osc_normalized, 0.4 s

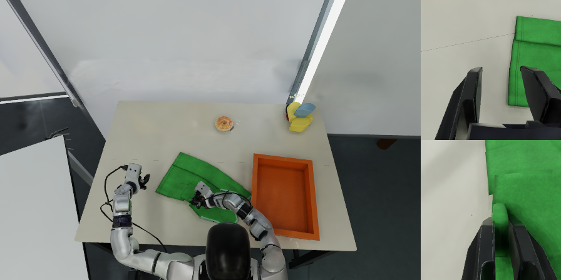R 302 145 32, 12 82 -55, 85 -37 -37, 12. L 365 348 153, 79 -20 -58, -24 -97 1, 35. Camera -82 47 1122, 55 2 -84, 5 -100 0

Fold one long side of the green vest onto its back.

[0.223, -0.004, -0.046, 0.001, -0.004, -0.021, 1.00, 0.000, 0.000, 0.000, 0.000, 0.000, 0.000, 0.14]
